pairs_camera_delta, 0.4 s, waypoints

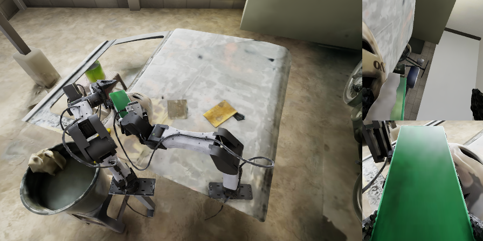R -227 -13 839, -52 -40 75, 85 -31 43, 74. L -306 -145 895, 72 -50 47, -5 -73 -68, 92. Camera 935, 1 -52 -85

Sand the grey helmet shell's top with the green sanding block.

R: position x=-4 y=-1 z=+24 rotation rx=-1.9 ry=+2.8 rz=-2.3 grip=-14 | L: position x=+4 y=+22 z=+21 rotation rx=-2.5 ry=+0.0 rz=-0.6 grip=+2
